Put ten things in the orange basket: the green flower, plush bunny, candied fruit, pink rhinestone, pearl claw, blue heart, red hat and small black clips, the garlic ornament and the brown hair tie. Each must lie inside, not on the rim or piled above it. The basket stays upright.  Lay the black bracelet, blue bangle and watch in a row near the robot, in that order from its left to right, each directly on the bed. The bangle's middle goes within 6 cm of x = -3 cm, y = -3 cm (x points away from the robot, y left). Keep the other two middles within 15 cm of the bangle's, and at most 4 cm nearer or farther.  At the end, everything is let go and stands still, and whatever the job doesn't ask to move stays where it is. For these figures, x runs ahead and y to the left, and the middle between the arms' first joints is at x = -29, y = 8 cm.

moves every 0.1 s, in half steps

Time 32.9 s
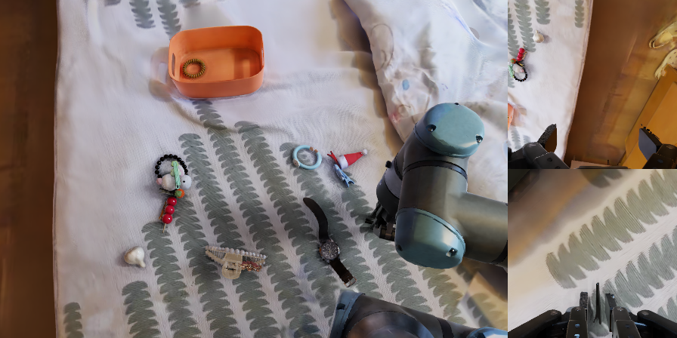C565 R565682306498600493473493404021 L408582274481588544407498463088

R500500500
R500500500
hold
R499484496
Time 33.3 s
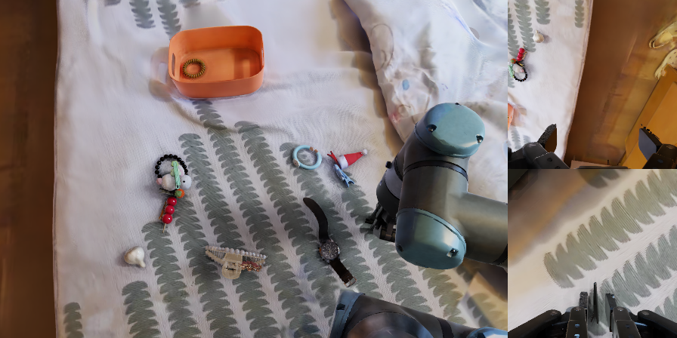C565 R565682305498600493473493404021 L408582274481588544407498463088

R500486500
R500488502
hold
R501498504
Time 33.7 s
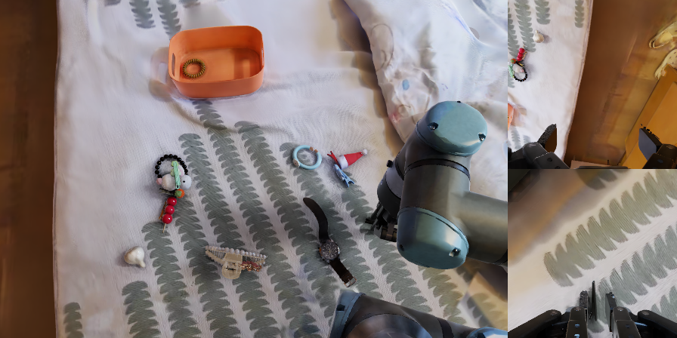C565 R564680305498600493473493404021 L408582274481588544407498463088

R501498504
R501498504
R500498502502500500478
R500498502502500500478
R500498502500500500480
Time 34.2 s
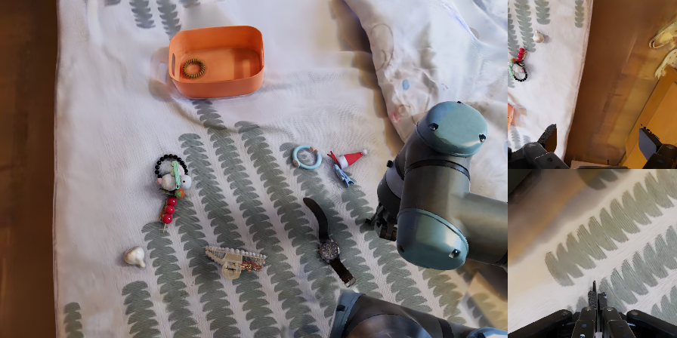C565 R564680305498600493473493404002 L408582274481588544407498463088

R500498502500500500495
hold
hold
hold
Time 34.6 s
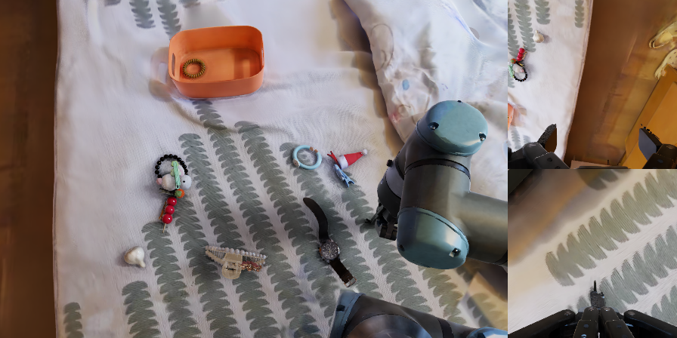C565 R564680305498600493473493404000 L408582274481588544407498463088

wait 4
R500480500
R500460500
R491430514504502499500
R480416529
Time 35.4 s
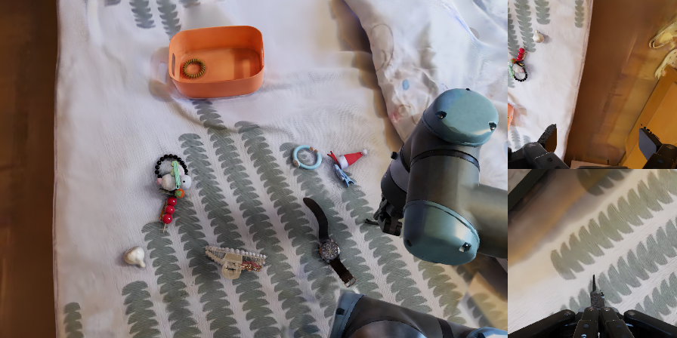C565 R564672307499600494472494404000 L408582274481588544407498463088

R457414557504504499500
R442424572504504499500
R433434585504504499500
R433432585504504499500
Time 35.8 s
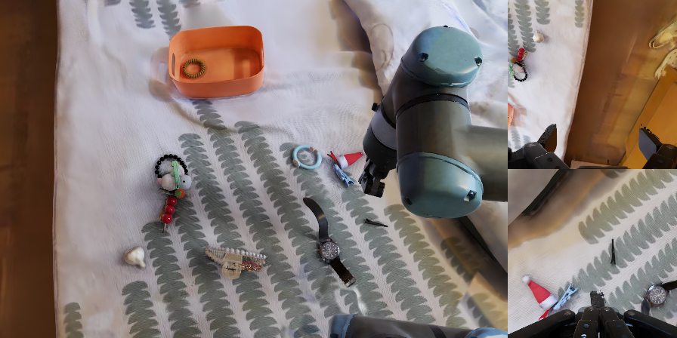C565 R554658320499600497470497405000 L408582274481588544407498463088

R433432586
R431432585502504500500
R431434585502504500500
R433434585504506499500
